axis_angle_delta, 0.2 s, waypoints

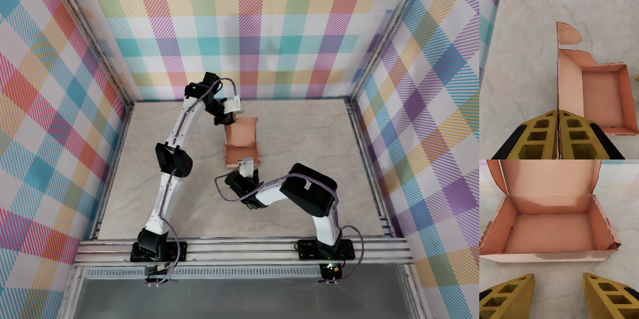R 323 -18 31, 86 3 -51, 4 -100 1, 46. L 495 26 162, 11 -60 -79, -99 -5 -11, 1. Camera -162 0 963, 50 0 -86, -1 -100 -1

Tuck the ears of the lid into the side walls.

right position: 1.0 -0.1 0.0; rotation: -0.37 0.69 0.62 0.7
left position: 0.1 -0.2 0.1; rotation: 0.49 0.85 -0.19 0.2; gripper: 0.0
